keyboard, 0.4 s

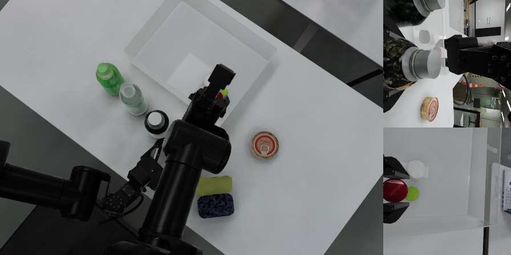R 70 970 262, 31 81 50, 84 0 -54, 37. L -33 966 114, 71 26 66, 68 -1 -73, 65. Camera 1027, 0 98 18, 100 0 0

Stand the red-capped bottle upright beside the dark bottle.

R> x37 L> x35
